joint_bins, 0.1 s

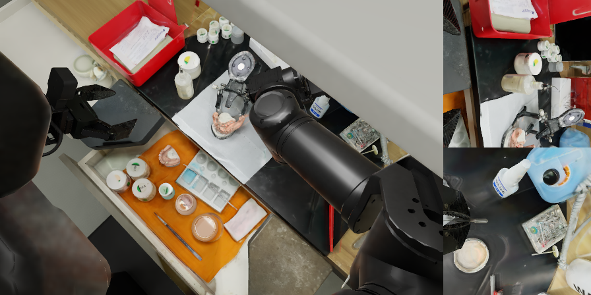R joints -78 -26 110 -94 -147 -31 -74, 505 -122 53, 33 -27 -91, -62 -78 1, 6. L joints 60 8 5 -143 6 26 -5, 260 227 58, 79 -12 -60, -13 -99 2, 95. Camera 151 -185 761, 25 23 -94, 69 -73 0

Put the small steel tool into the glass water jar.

128 128 128 128 128 128 128 0 128 128 128 128 128 128 128 255
